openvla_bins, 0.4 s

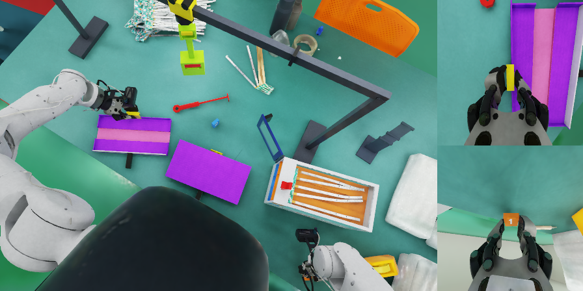R 307 434 868, -2 53 85, 100 1 2, 29. L -338 -123 1004, 57 25 79, -7 96 -26, 15. Camera 982, 0 -24 -97

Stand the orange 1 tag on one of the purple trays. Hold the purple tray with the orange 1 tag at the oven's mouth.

107 109 125 158 114 127 0 135 121 94 128 128 128 0
